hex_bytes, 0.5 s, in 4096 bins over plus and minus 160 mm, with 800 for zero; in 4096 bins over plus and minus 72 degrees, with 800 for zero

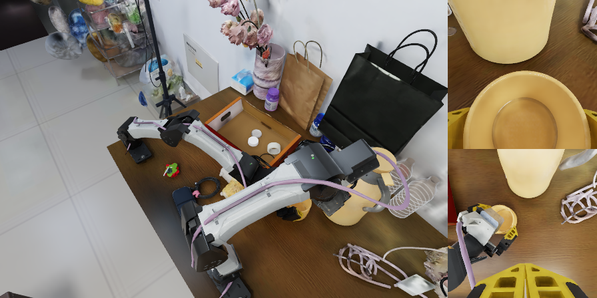R 246 601 296, 36 89 27, 57 3 -82, 0. L 254 844 388, 82 57 -9, -10 -2 -100, 82. Camera 909, 0 81 59, 100 0 0

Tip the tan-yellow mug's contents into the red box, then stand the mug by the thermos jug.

8008008008008008008F68828637AF7CB81E801001
